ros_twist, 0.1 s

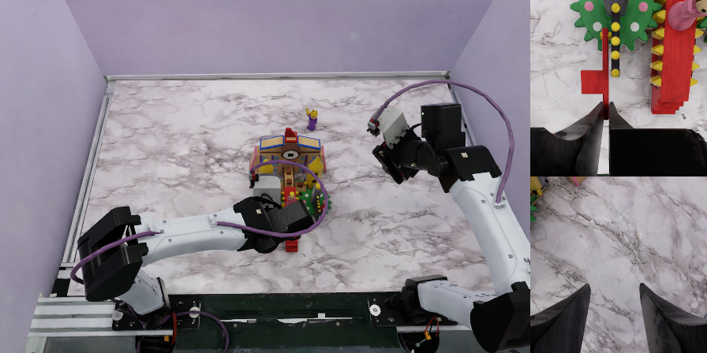R 296 -248 209, 61 30 -74, 67 -69 27, 46. L 180 48 88, 62 1 -78, 0 -100 -1, 4. Camera -166 52 944, 50 -1 -87, -1 -100 0

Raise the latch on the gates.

right_twist: {linear: {x: 0.000, y: 0.000, z: 0.000}, angular: {x: 0.00, y: 0.00, z: 0.00}}
right_gripper: {position: 0.046}
left_twist: {linear: {x: 0.011, y: 0.000, z: 0.033}, angular: {x: -0.01, y: 0.53, z: 0.00}}
left_gripper: {position: 0.000}
